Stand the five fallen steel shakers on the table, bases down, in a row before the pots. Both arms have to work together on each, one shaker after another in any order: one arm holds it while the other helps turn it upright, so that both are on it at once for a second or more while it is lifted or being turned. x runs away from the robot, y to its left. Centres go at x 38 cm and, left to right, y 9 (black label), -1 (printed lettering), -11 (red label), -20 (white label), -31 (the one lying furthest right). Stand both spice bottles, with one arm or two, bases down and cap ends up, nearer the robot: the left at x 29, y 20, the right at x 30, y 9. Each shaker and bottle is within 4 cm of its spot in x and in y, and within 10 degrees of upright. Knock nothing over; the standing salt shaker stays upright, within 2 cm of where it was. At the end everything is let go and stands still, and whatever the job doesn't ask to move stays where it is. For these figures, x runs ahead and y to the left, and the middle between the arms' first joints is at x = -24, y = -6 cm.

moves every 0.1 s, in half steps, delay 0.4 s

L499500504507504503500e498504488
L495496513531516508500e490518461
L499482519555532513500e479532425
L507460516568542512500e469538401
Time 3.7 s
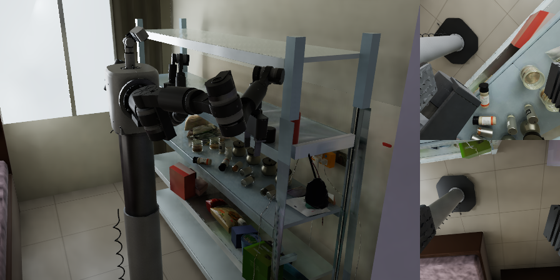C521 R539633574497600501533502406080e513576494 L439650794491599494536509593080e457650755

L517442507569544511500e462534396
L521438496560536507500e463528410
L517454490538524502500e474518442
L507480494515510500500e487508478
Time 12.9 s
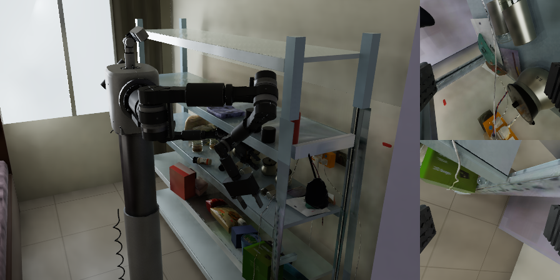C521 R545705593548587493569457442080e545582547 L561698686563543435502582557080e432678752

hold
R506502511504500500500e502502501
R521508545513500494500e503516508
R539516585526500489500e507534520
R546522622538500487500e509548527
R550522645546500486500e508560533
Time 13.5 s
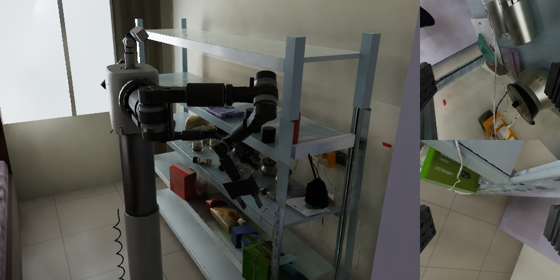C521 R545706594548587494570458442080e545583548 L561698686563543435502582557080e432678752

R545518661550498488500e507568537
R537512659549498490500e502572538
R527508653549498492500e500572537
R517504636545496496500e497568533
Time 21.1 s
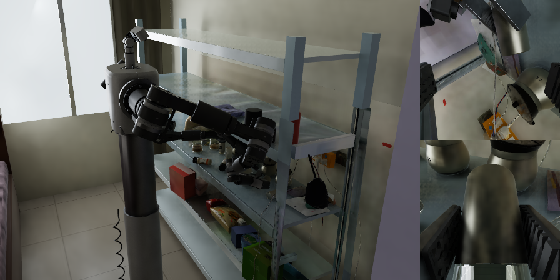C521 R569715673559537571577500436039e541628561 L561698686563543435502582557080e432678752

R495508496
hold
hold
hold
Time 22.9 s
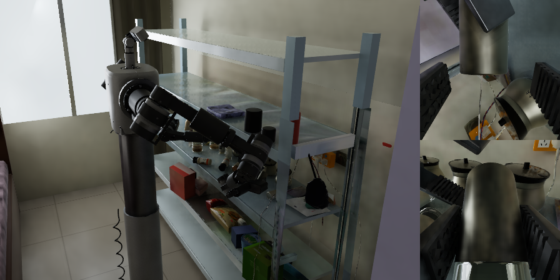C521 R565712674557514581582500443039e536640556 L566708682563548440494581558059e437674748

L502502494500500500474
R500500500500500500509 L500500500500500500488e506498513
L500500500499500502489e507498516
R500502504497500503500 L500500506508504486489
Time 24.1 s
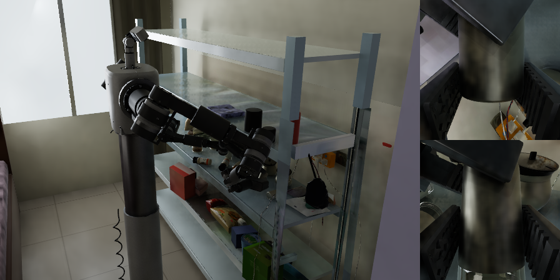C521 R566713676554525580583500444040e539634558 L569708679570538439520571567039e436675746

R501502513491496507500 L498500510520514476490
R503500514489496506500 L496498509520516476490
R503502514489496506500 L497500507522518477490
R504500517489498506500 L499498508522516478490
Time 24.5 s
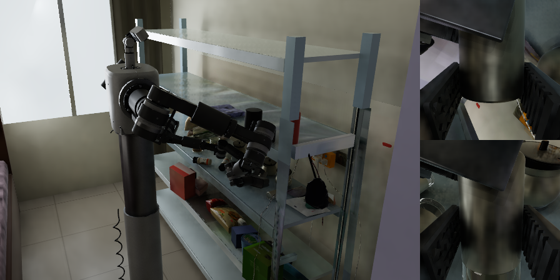C521 R566714679551534579584500446039e541628561 L569707680571531437540555573039e434676748

R502502516488498508500 L499498508523516481490
R503498510494498504490 L500500506513510490514
R503496503 L500498504503502497514
L493494508500500500506
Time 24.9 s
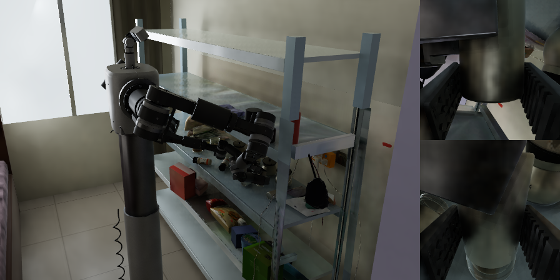C521 R566715681546544577586500448040e544622565 L568707682569529433558533574039e435676750

L488490514
L485490520
L483490521
R505504504507510494490 L481490520e487508542
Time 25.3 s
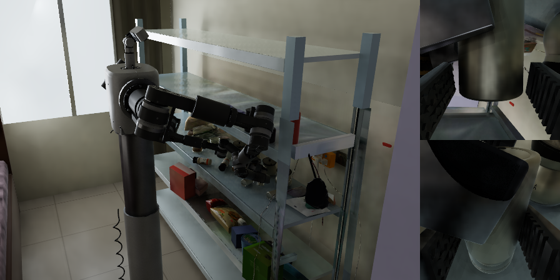C521 R566715683545548576586500449039e545618569 L568706683567529432564523573052e436676752

R509510510513522488490 L483490521e488506540
R501522509515528489490 L482492523
R497524507514528491490 L483490521
R495524507514526491490 L480492518493496508500
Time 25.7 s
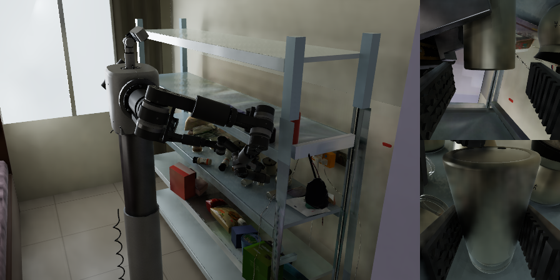C521 R567715683547546575585500448039e544619569 L565703687567529432564523573052e433677757

R496522505515526489490 L478494517484492513500
R492522503509514495506 L480504503483490515500
R488520504 L484514491483490515500
R497510501 L487514484482492512506
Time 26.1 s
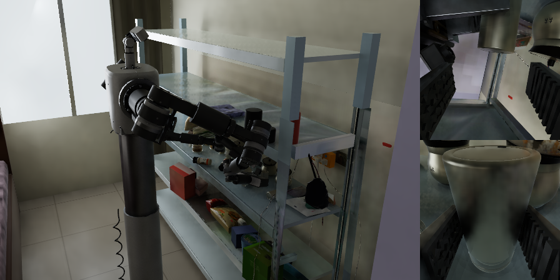C521 R570717684565533568573498431039e539634572 L562701691567529432564524573052e430679763

R500506500 L492514482481490514506
R500506500500500500519 L495512481483490517500
R500504500500500500519 L495508481483492515500
R492498493500500500508 L494504487484492513500
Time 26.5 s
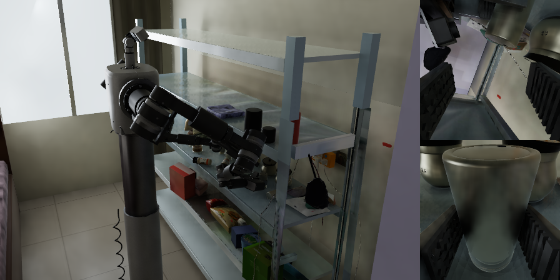C521 R569720684572527564567500426039e534643576 L559701692569528434555538574054e426682764

R487490488 L496502490485492511500
R489490491 L497502492488494508500
R487490488 L495496491487494510500
R484486485 L492488493484492513500
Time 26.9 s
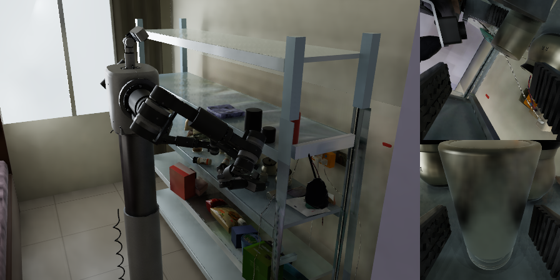C521 R570721684572526564566500425058e534644576 L558703690572527436545553572058e423683760

R483486483 L490486492481490514500
R483486483 L490486492481490514500
R483486483 L491488490481492514500
R481486482 L493486491482492512500
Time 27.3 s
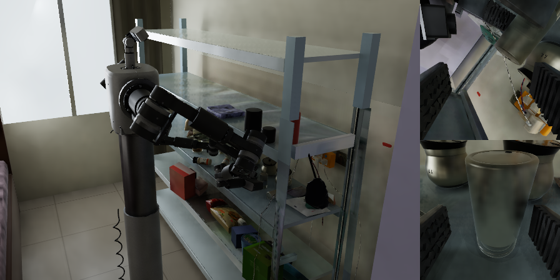C521 R566719683572526564567500426058e534643574 L558703689573526437536563569058e422684759

R489492489 L494492493491496507500
R497498497 L496498494
L498502495
L497502497
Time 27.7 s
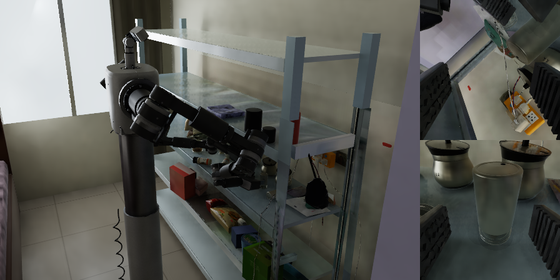C521 R562716679572526565567500426058e535641572 L557700688575526440524575562058e420685758

L495502496
L498500495
hold
hold
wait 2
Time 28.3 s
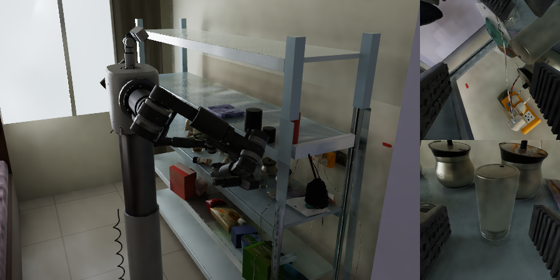C521 R561715678572526565567500426058e536641570 L556699688576526440522577560058e419686757

hold
R510500487497502503500e505490493
R529498449492510510500e519464473
R545492408484518517500e530434452
R547484388483520521500e534418438
R538478395485518520500e526420440
R525482428490512513500e517444457
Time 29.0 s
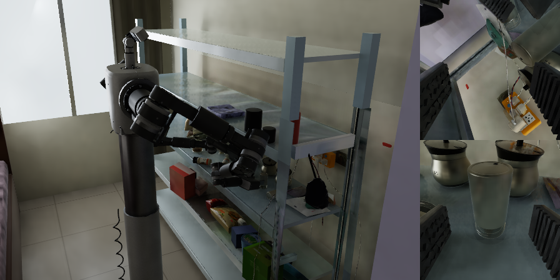C521 R563715676572530562565500424058e537638569 L556699687576526440522577560058e419686757

R514488471496504505500e506474481
R505496493
hold
hold
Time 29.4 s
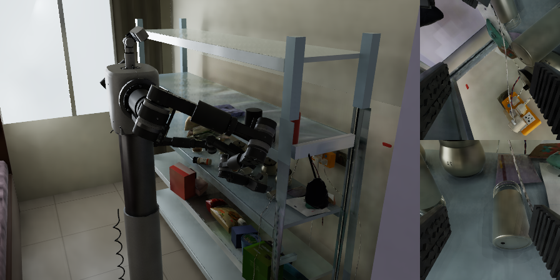C521 R570714655574547549555500416058e542626559 L556699687576526440522577560058e419686757

hold
R506508502500500500492 L499504497497498503500
R510518506500500500492 L501506496493496506500
R512522507 L502506494491494507500
R512522507 L501506492491494507500
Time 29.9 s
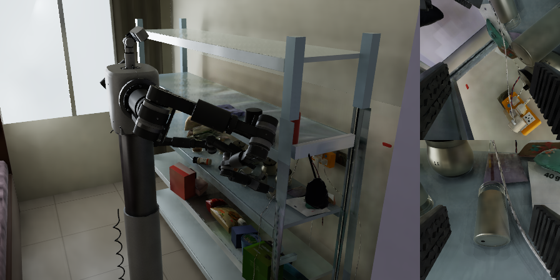C521 R571713652574548547554500416058e543623557 L556699687576526440522577560058e419686757

R514522508499498502500 L499506491491496505500
R512522507 L501506492491496505500
R514520508 L500506494493494508500
R513520510 L501504492493494508500
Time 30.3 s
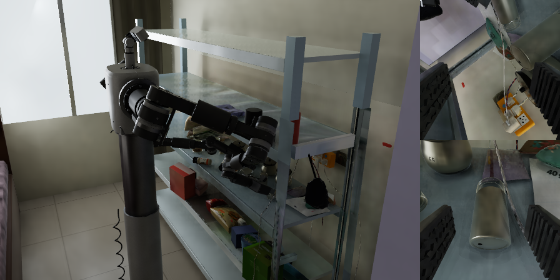C521 R573716653574549547554499416051e542624557 L556700687576526441517581557058e419686756

R511522509499500502500 L503504493491496505500
R511522509 L501506492491496505500
R510514506 L501506492491496505500
R505510504 L501504492491496505500
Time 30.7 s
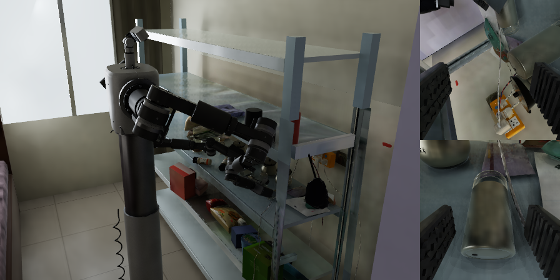C521 R576720655573549548555499416051e542626559 L557701685577526442510585552058e418686753

R503504503500500500476 L500506494493494508500
R501502503499500502476 L500506494493494508500
R500500500500500500488 L503504493491496505500
R500500500500500500488 L503504493491496505500e503498499
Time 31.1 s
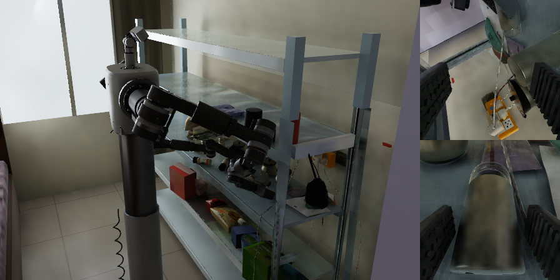C521 R578724656572550547555500416051e541628561 L557702684578525443506588547058e418686750

R491496507500498500488 L501506492491496505500e502500501
R483490515 L501506492493496506500
R481488514497496501490 L502506494493494508500
R481484514499492502490 L501504492491494505500
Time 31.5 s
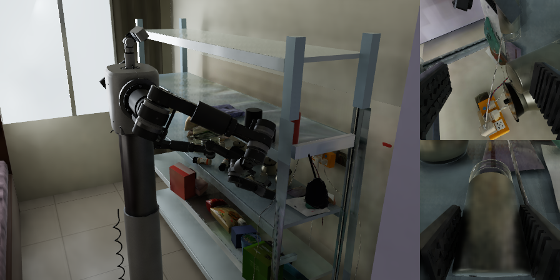C521 R579724657572550548555500416039e541628561 L557703683579526445499591541058e417686748

R485478511500490500490 L501504492491496505500
R483478504497492501490 L500506489491496507500
R484474502499492502490 L501504492491496507500
R487474501500490500490 L502504490493496506500e504498501
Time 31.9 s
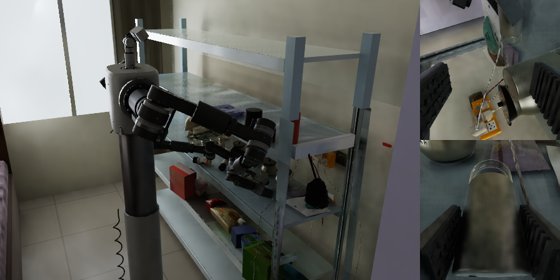C521 R576723659571551549557500418039e542627562 L558704681580526446494593536058e417686746

R491474496498490499490 L503504493493494506500e506498502
R491476496497490501490 L503502493493496506500
R496484499499494502490 L500502494495498502500
R496484499500494500490 L500500494495498502500
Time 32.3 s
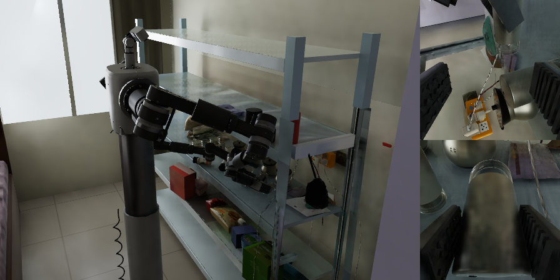C521 R571718661567552553562500422039e543623561 L558706680580527447488595529058e417686744

R493482497500492500490 L501498496496496505500
R493482495499494502490 L502498494496496505500
R493480495497492501490 L502492490494496504500e504498500
R491476496497488501490 L502486486491496505500e505498498
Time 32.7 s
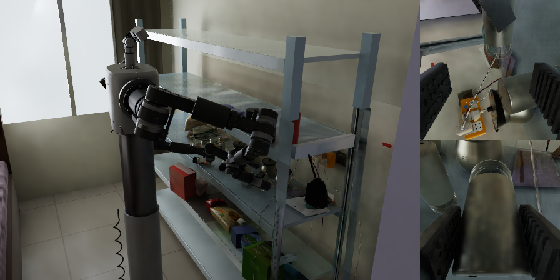C521 R569714661563553557567500426039e544617559 L559706679581527448484596524058e418686743

R491474496499488502490 L503484486493496506500
R491472496500488500490 L505486487491496505500
R488474497498486499490 L504482484491496505500
R487474499497486501490 L503484486491496505500
